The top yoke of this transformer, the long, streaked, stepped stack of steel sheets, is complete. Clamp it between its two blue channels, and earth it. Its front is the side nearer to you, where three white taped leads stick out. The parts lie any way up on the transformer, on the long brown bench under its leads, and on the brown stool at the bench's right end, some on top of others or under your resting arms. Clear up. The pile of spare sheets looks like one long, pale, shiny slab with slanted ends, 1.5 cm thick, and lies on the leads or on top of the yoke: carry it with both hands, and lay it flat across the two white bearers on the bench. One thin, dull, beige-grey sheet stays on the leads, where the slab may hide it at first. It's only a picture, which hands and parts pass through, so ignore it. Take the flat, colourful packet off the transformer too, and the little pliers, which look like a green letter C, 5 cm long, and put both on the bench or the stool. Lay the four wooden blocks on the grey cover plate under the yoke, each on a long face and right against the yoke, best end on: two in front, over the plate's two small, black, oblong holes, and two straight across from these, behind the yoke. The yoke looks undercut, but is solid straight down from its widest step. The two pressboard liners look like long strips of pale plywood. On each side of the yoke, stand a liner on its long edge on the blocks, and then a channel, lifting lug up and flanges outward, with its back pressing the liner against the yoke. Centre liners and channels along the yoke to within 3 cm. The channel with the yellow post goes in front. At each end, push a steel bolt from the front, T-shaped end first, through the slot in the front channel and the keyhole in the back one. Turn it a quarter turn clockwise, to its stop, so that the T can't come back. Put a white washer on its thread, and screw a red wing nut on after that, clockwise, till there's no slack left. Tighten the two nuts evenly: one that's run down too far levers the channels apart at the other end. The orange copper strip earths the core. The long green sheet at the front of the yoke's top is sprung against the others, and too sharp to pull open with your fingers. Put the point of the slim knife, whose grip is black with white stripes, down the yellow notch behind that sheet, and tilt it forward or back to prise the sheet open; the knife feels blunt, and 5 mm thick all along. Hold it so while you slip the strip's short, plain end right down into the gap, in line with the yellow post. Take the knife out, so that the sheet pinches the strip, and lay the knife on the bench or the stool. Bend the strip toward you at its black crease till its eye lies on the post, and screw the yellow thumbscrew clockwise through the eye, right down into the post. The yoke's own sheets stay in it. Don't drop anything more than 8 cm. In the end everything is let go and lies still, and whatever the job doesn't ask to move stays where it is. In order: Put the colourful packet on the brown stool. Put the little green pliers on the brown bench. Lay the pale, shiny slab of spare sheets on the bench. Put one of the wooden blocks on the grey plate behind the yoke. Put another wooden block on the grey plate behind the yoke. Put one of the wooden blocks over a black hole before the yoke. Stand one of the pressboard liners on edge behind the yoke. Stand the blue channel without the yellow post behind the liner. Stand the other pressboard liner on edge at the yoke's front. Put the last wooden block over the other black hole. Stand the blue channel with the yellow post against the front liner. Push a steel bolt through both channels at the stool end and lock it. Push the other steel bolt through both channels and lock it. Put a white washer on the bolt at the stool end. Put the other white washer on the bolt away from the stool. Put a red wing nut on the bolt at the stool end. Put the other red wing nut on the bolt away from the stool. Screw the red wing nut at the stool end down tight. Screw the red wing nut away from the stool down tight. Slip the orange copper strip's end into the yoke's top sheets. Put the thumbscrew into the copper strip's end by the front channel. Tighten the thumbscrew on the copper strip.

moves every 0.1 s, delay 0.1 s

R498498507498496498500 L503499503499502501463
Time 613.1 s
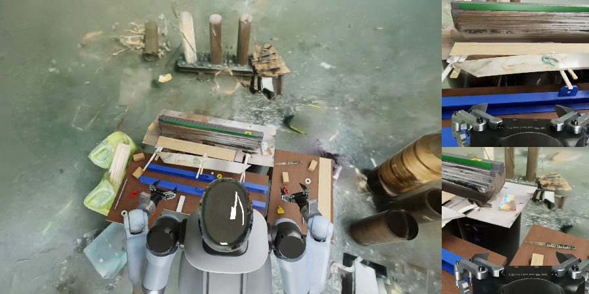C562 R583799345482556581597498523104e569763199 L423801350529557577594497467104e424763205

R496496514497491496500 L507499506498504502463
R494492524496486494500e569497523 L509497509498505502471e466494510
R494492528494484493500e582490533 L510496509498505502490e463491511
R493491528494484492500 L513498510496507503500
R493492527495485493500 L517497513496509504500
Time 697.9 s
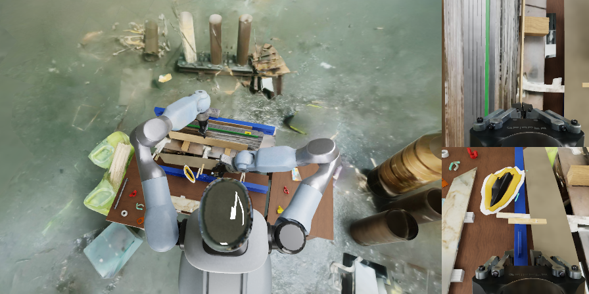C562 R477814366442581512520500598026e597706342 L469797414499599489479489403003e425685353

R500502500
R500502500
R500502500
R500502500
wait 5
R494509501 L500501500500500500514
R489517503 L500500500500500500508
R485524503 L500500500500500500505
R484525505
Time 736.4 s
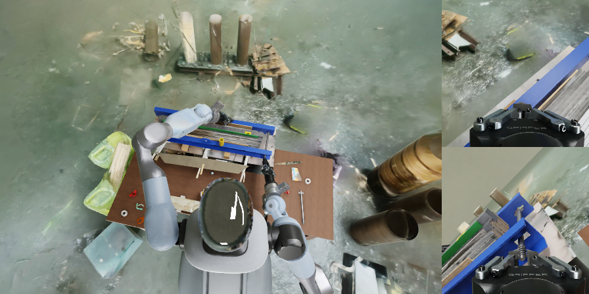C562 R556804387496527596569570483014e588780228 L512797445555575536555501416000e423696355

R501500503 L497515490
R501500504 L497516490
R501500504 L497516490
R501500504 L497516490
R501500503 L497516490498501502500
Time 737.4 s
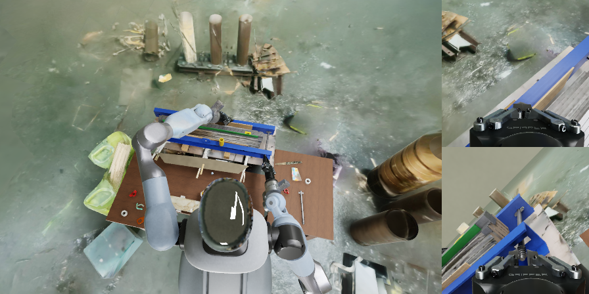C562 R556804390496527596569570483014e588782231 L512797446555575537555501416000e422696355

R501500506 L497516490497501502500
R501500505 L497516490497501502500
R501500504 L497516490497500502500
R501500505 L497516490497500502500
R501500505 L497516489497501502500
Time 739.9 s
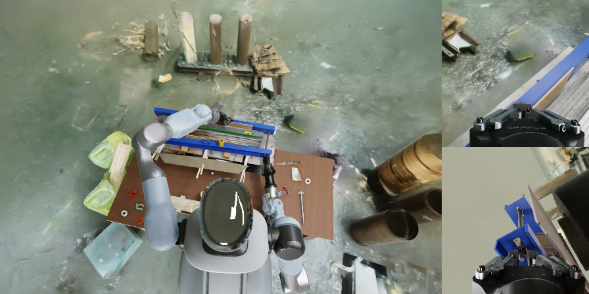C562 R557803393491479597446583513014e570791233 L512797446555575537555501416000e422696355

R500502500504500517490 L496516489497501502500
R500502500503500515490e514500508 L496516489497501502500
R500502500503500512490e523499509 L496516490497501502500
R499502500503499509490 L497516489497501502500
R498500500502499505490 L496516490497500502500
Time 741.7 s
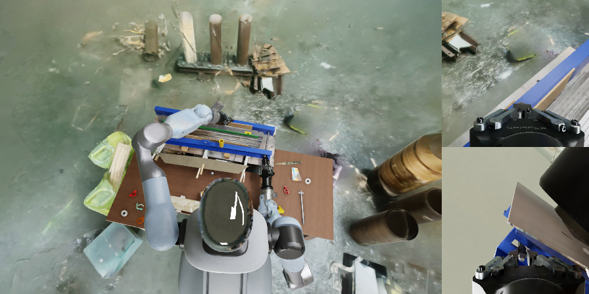C562 R557803392499470595423561518014e575791238 L512797446555575537555501416000e422696355

R497500496 L496516490497501502500
R498500495 L496516490497500502500
R498500494 L496517490497500502500
R498500494e507497497 L496517489497501502500
R498500496e507497499 L496517489497501502500
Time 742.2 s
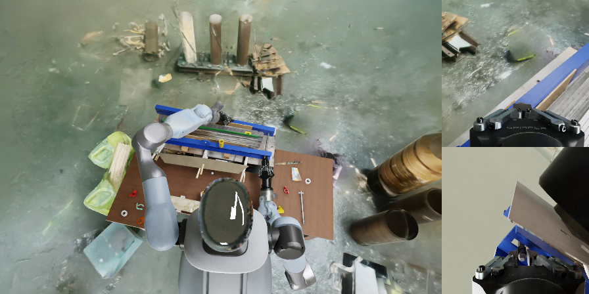C562 R557803390499470595423561518014e577790237 L512797446555575537555501416000e422696355

R499500498 L496517489497501502500
L496517490497500502500
L496517490497500502500
L496517489497501502500
L496517489497501503500
L496517489497501503500
L496517489497500502500
R500500502 L496517489497500502500
R501499504 L496516489497501503500
R502499506 L496516490497501503500
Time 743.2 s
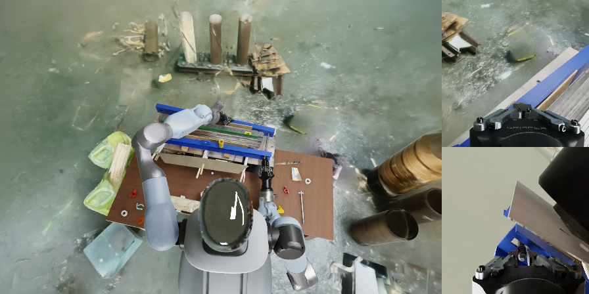C562 R556803390499470595423561518014e578789237 L512797446555574537555501416000e422696355

R502500506 L496516490497501503500
R502500504 L496516490497501502500
R502500503 L496516490497501502500
R502500502 L496516490497501502500
R502500502 L496516490497500502500
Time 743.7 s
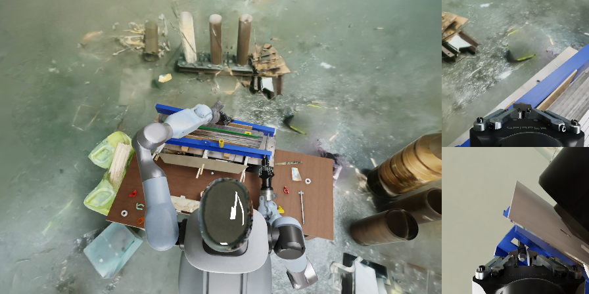C562 R557803391499470596423561518014e578790238 L512797446555575537555501416000e422696355

R502500502 L496516490497500502500
R501500501 L496517489497501502500
L496517489497501503500
L496517489497501502500
L496517489497501502500
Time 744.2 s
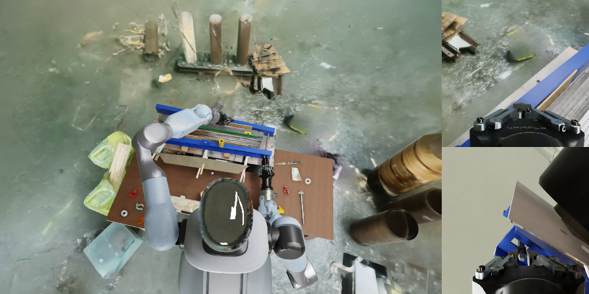C562 R557803391499470596423561518014e578790238 L512797446555575537555501416000e422696355

R501500500500501500514 L495506488497500502500
R501500500500501500508 L495495486497500502500
R501500500500500500506 L493479486497499503540
L492464492498496502540
R498500490 L478467499497486502540e479481488
R496501479 L466477503495477503540e478486488
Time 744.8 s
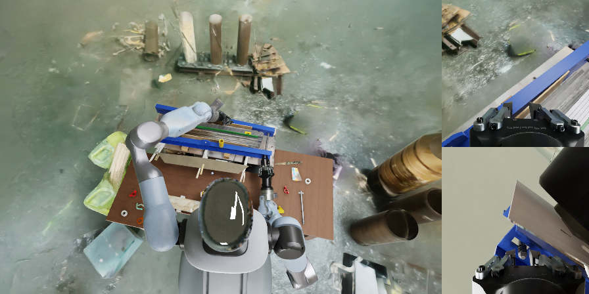C562 R557803391499470595423561518022e578790238 L508789442550578537560499420033e418689352

R495502477 L461487501494474504533
R495502481 L463488501495474505522
R497500489 L466491501495476505508
R498502495 L468492502495478504500
L476493502497484503500e507486497
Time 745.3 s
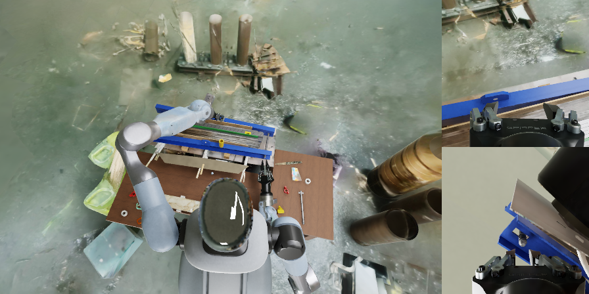C562 R555803383499470595423561518022e579787232 L487783443524585547590498457072e413684348

L484494502498489502500e508486498
Re506499501 L487497502499492502500
Re506499502 L488498503499493502500
L493499502499496501500
L498499501
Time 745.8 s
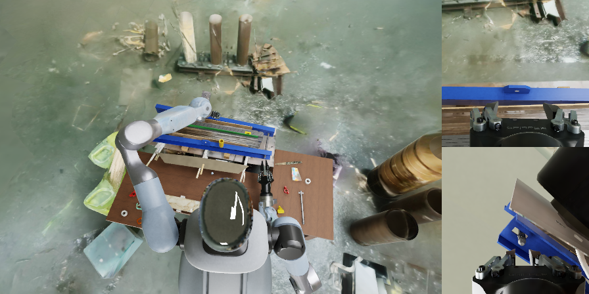C562 R555803383498470595423561518022e580787232 L480781444513587547597500474072e414680347

hold
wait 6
R499500500e502499500
R496499500499497497500e508497501
R492498501499493493500e518493501
R489497500499489489500e527489502
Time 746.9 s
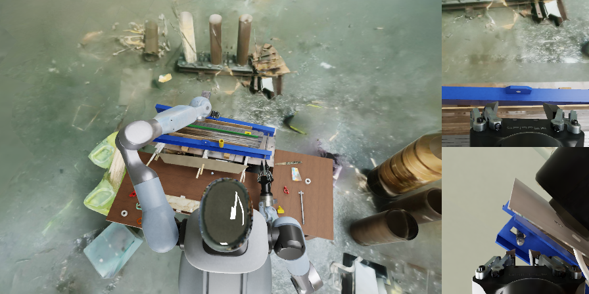C562 R554803383495471596424563515022e583785233 L479781444513587547597500474072e415680347

R484498498498486486500e535484504
R480499496497483484500e541479506
R477503492496481481500e546473508
R477507487495479478500e550467510
R478513481493477476500e551460513
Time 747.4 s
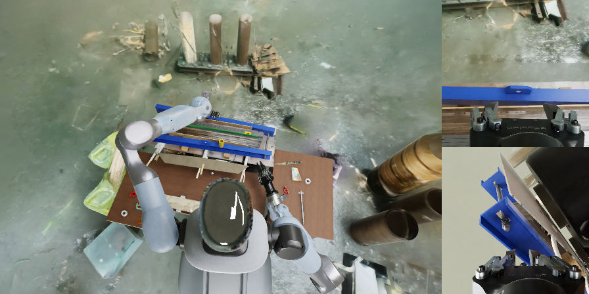C562 R545805380462483591445583492022e602775237 L479781444513587547597500474072e415680347

R482519475492476474500e551454516
R487525468492476472500e549448519
R495530462491475470500e546442522
R505533457490475469500e541437525
R517533455490476468500e535433527
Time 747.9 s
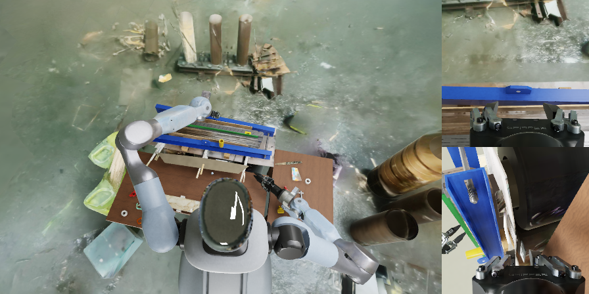C562 R541819365428524566501594467022e626749248 L479781444513587547597500474072e415680347

R527532452489477468500e528431529
R538529452489478468500e521430530
R548524452489478467500e513430531
R556518455489480468500e506431531
R562509461491481469500e500435529
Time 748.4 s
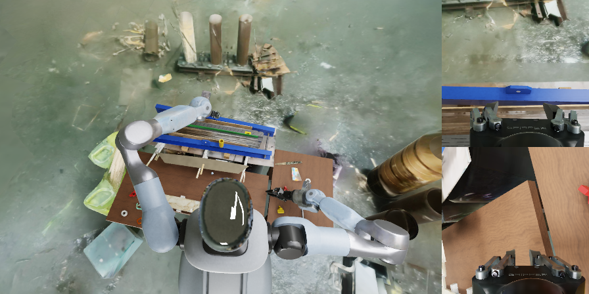C562 R562834342440574529566567466022e637714263 L479781444513587547597500474072e415680347

R563503464491482471500e494439529
R562497468491484473500e490444528
R559491475492486475500e487450524
R554487479493488477500e485457521
R546486483495490481500e485464518
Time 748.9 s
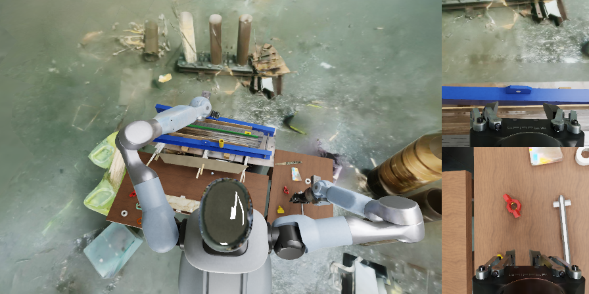C562 R595834329480598506596521483022e633686276 L479781444513587547597500474072e415680347

R536487487496492485500e487472514
R527489492497494489500e490480510
R515493495498496494500e494489506
R505498496498498498500e498496502
R500500498
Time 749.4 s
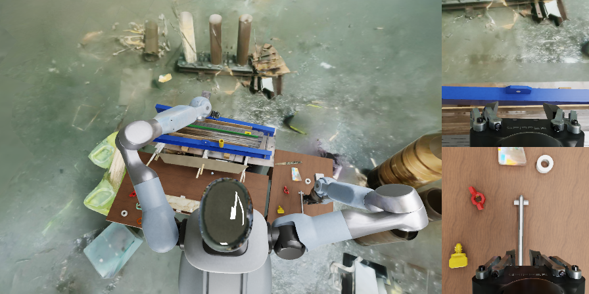C562 R610828325500600501600500493022e628674282 L479781444513587547597500474072e415680347

hold
hold
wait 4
R500511500 L502512508
R500521500 L504523516
R500529499500501500500e509524510 L503531519501500500500
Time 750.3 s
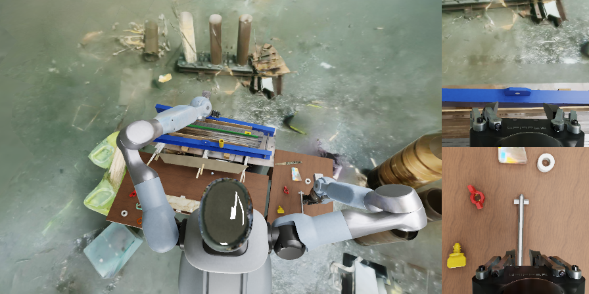C562 R610831325500600500600500493022e629677282 L480783446513587547596500474072e416681348

R501531500e508525512 L502530519
R501527499 L500523514
R501522498 L500516511
R501515501501501500500 L499507507
R501512500e500506511 L500503504
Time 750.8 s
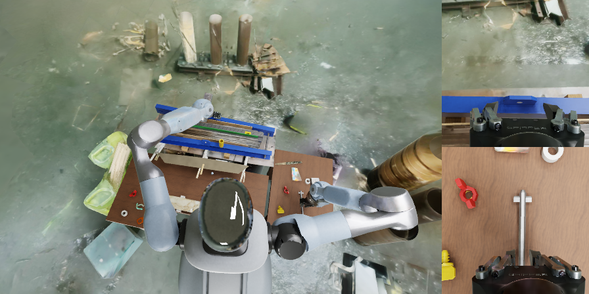C562 R610844325500600500600500492022e633689285 L481794452513587547596500474072e421689353

R500506501e498500512 L500500502
R501502500
R500500500500500500478 L500501501501499500460
R500500500500500500478 L500501501501499500460
R500500500500500500486 L500501500500500500460
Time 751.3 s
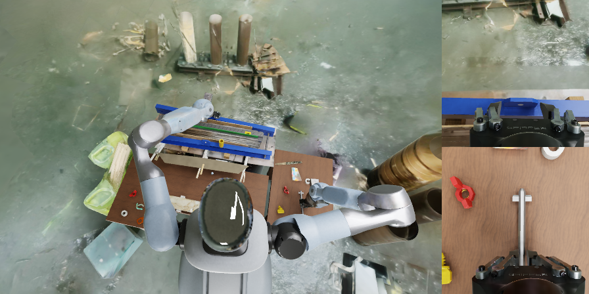C562 R611846325500600500600500492012e633690287 L481794453513587548597500474057e421689353

R500500500500500500490 L500501499500500499460
R500500501500500500490 L500501499500500499460
R500500501500500500490 L500501500499500500460
hold
hold
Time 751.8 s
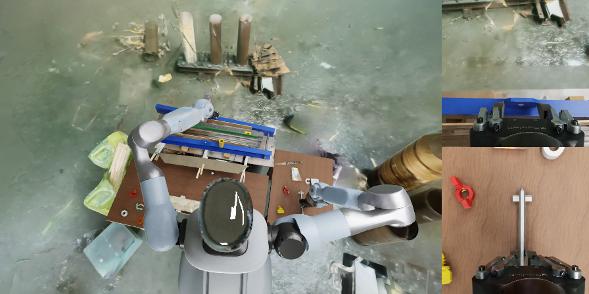C562 R610846325500600500600500492011e633690287 L481794453513587548597500474052e421689353

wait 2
L500499498
L499498497
L499498496500498500490
L500498497
L501498498
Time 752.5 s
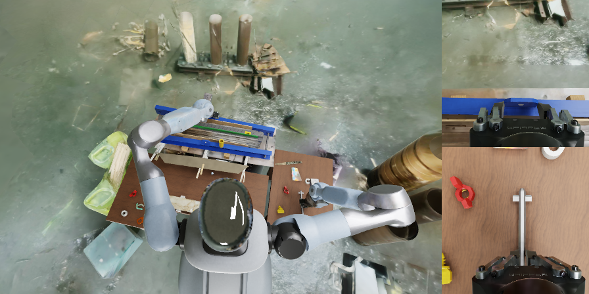C562 R610846325500600500600500492011e633690287 L481794452512587548597500476052e421689353

L500498498500499500490
L500498497500498499490
L500498498
L501498499
L501498499
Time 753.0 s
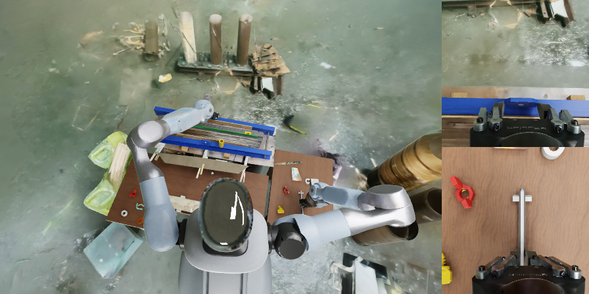C562 R610846325500600500600500492011e633690287 L480794451511587548598500478052e421689353

L501498499
L501498499
L501498499
L501498499
L502499500
L502499500
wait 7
L500499499
L500499497
L499499496
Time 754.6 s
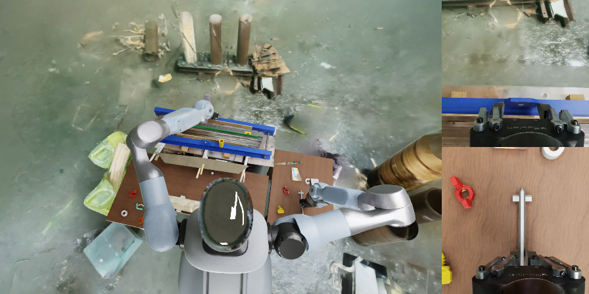C562 R610846325500600500600500492011e633690287 L480794451511587548598499478052e420688352

L498500496
L498500495
L500500500
L500500500
hold
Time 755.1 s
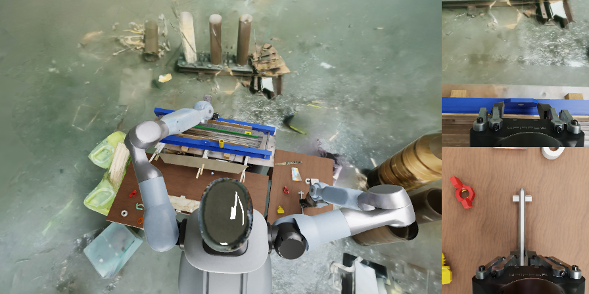C562 R610846325500600500600500492011e633690287 L480793450512587548598499478052e419688352

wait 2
L499502499
L499505498
L499504498
L499504498
L499504498
L499504498
L499503498
L499503498
L499503498
L499503498
L499503498
L499503499
L499503499
L499502499
L499502499
L499502499
L499502499
L499502499
L499502499
L499502499
L499502499500500499514
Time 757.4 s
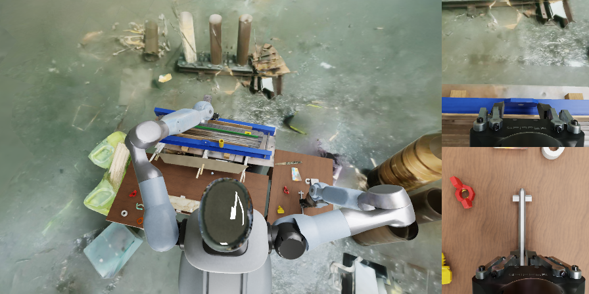C562 R610846325500600500600500492011e633690287 L481794450512587549598499478052e419688352

L499502499500500499511
L499501499500499500509
L499496504
L498486501
L497477496
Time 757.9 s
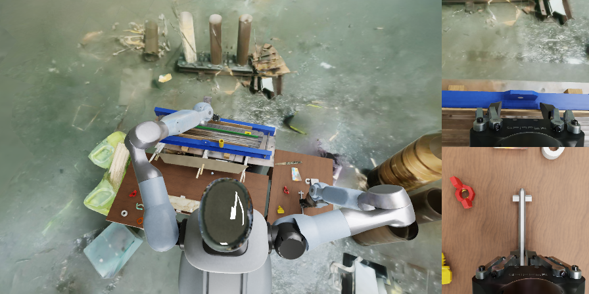C562 R610846325500600500600500492011e633690287 L481795448512587547598498478062e418688352

L496465494
L496458494
L495457485503500500511e476484484
L493459476503500500511e470486481
L491477456501499500508
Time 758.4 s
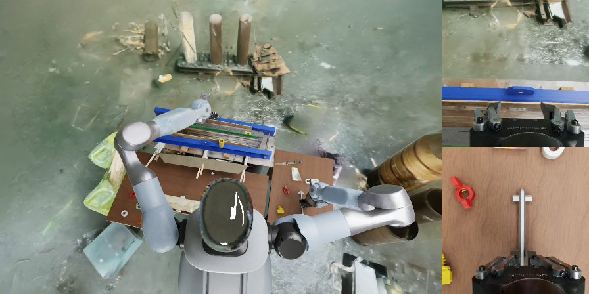C562 R610846325500600500600500492011e633690287 L478781441512587548598499479067e411681346

L489490445
L488500438501500501500e459505477
L486501439502499501500e458513477
L492500447
L493500454
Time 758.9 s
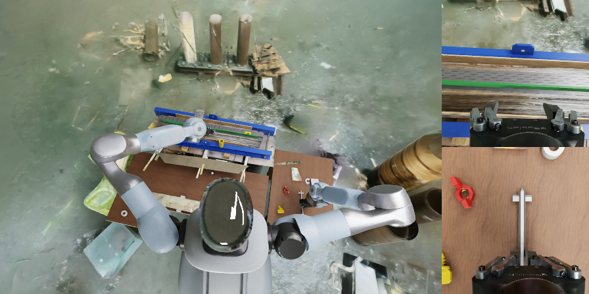C562 R610846325500600500600500492011e633690287 L473779413510587549598499481072e393681335

L493497471
L494497482e486510492
L495496489e489512495
L497497489501499500500
L498497495
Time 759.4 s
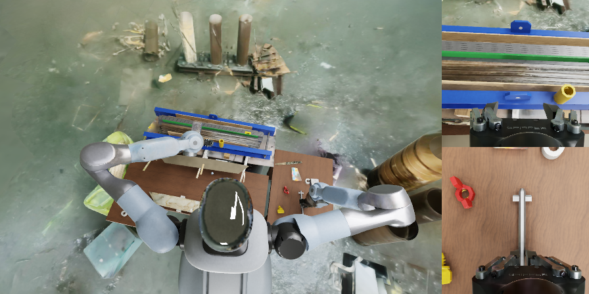C562 R610846325500600500600500492011e633690287 L471780399510587549598499480072e385685329

L499496501
L499495505
L498495505
L498495505
L498495505
L498495505
L498495505
L499496504
L500497503
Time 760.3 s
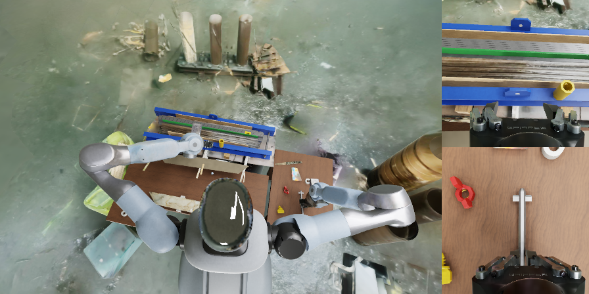C562 R610846325500600500600500492011e633690287 L470780398510587549598500481072e385685329

L500498502
L500498502
L499499502
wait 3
L501508506
L501518511
L501528512
L500531513499499500500
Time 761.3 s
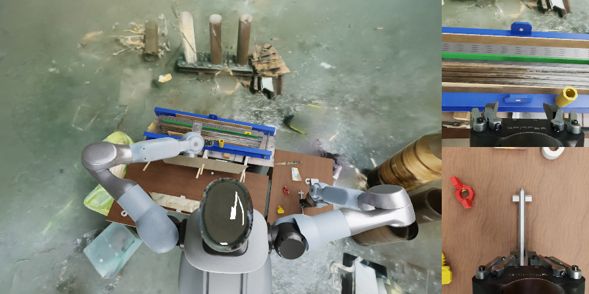C562 R610846325500600500600500492011e633690287 L471783402510586551598500481072e386687330

L501527511e507519513
L500523509e505518511
L501516506
L502512505499499501500
L501507502
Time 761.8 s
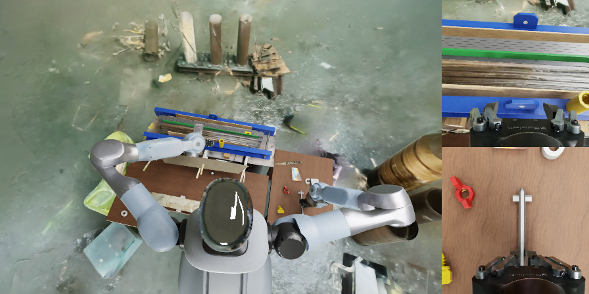C562 R610846325500600500600500492011e633690287 L471793407509586550598500482072e388692335

L501504500
L500502499500500500460
L500502499500500500460
L500502499499500500460
L500502498499500500460
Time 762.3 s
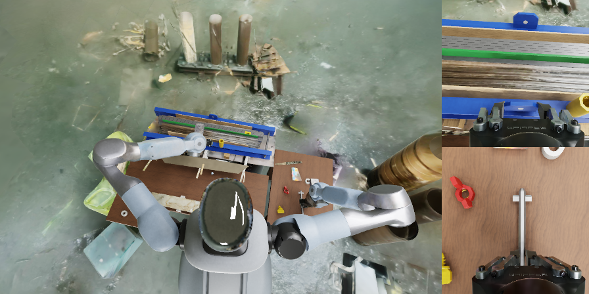C562 R610846325500600500600500492011e633690287 L471794408509586550598500483052e390693336

L499502498499500500460
L500502498500500500460
L500502498
L500502498
L500502499
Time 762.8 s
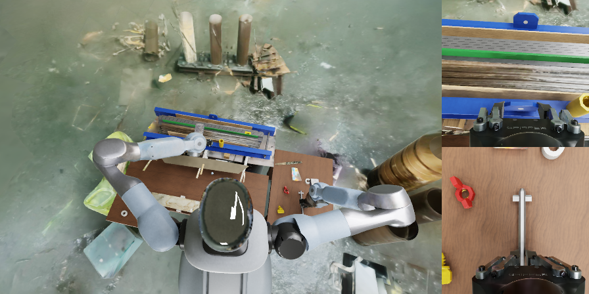C562 R610846325500600500600500492011e633690287 L471794408509586550598500483052e390693336

L500502499
L500502499
L500502498
L500502498
L500502499
L499502499
L499502499
L500502499
L500502499
L500502498
L499502499
L499502499
L500502499
L500502499
L500502498
L499502499
L500502499
L500502499
L500502499
L499502499
L499502499
L500502499
L500502500499501500490
L500501502
L500501503500502500490
L500501503
L500501503500502499490
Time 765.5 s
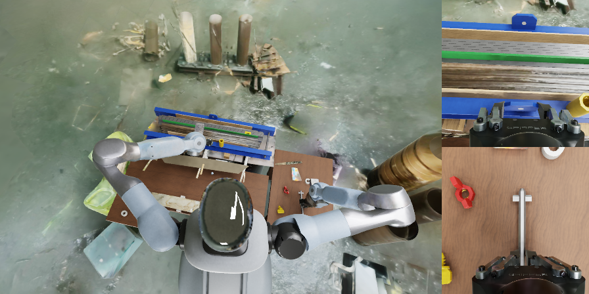C562 R610846325500600500600500492011e633690287 L471794409510586550598500481052e390693336

L500501504
L500501504
L500501505
L500501506
L501501506
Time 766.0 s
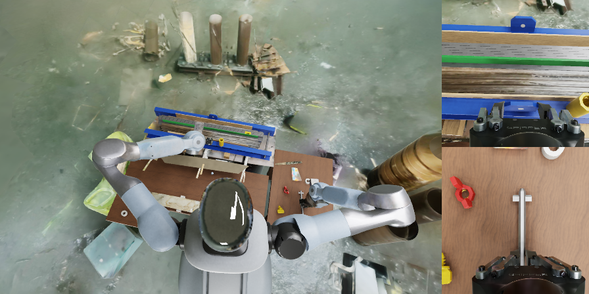C562 R610846325500600500600500492011e633690287 L472794410511586550598499479052e389693336

L501501505
L500500500
L500500500
hold
hold
R500490500 L500500500500500500514
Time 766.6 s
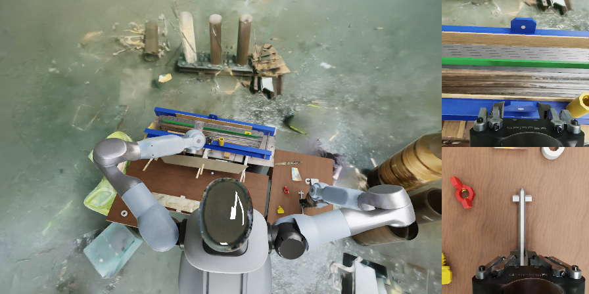C562 R610846325500600500600500492011e632689287 L472794411511586550598499479052e390693337

R500479500 L500500500500500500512
R492469506502500503490 L500500500500500500511
R485466509503500505490e485462502
R470465516506501512490e486466496 L499491495
R457466522509501518490 L498481490
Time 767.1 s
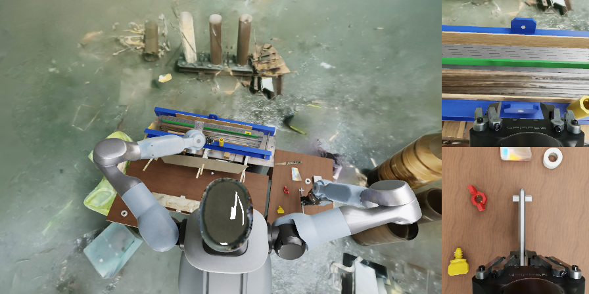C562 R606834327494600503599507491011e629678287 L472794411511586550598499480063e389693336

R453467524510502520490 L498468488
R453467524510502520490 L499460488
R453467525511502520490 L503460483499499491471e474502475
R453467525511502521490 L507465477498498483471e463514466
R451467524510502521490 L508481472496496475479
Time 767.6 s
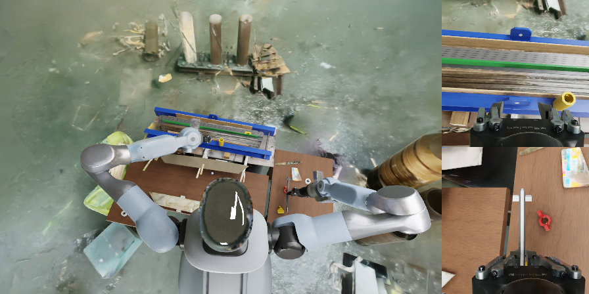C562 R582818338459589519590543492011e627673279 L471779404517586549598491481048e382691327

R452467524510502521490 L512493468495496472494
R451466524510502521490 L510501466494495471500
R452467524510502521490 L511500466494495470500e469536450
R451466525510502521490 L510501466494495470500e474534448
R450465525511502521490 L510501467494495471500
